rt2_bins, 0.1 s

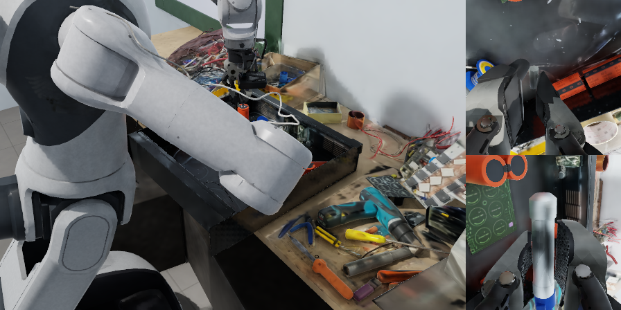R 314 -32 181, 70 40 -59, 62 7 78, 18. L 383 81 176, -5 -9 -99, -96 27 2, 5. Camera -94 -885 764, 35 74 -58, 90 -44 -1

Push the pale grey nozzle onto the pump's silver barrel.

0 133 128 130 129 117 128 255 124 126 130 128 128 140 255
